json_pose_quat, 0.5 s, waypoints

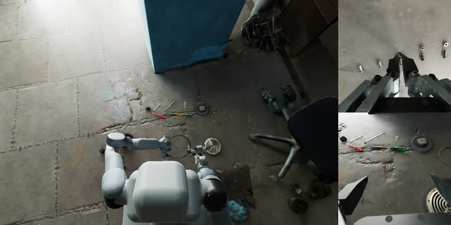R 296 -216 228, 80 11 -59, 14 -99 2, 101. L 270 12 22, 1 0 -100, 17 99 0, 6. Camera 77 -24 1554, 33 0 -94, 0 -100 0
{"right": {"position": [0.296, -0.216, 0.228], "rotation": [0.024, -0.888, -0.069, -0.454], "gripper": 0.101}, "left": {"position": [0.270, 0.012, 0.022], "rotation": [0.002, 0.086, 0.996, 0.002], "gripper": 0.006}}

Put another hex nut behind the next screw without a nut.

{"left": {"position": [0.270, 0.014, 0.010], "rotation": [0.004, 0.085, 0.996, 0.003], "gripper": 0.002}}
